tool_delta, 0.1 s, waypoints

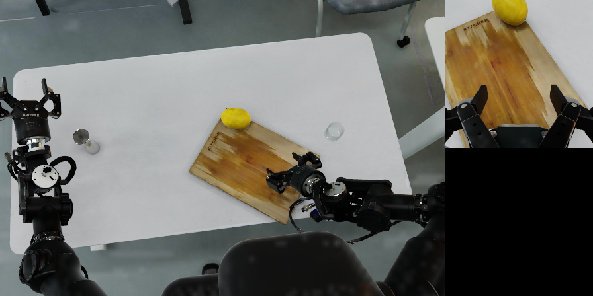R 166 1109 287, -37 76 54, 84 4 54, 86. L -493 905 452, -25 -9 96, -77 -58 -25, 87. Camera 1206, 0 96 29, 100 0 0

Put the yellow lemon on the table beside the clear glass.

R543490519504506473501
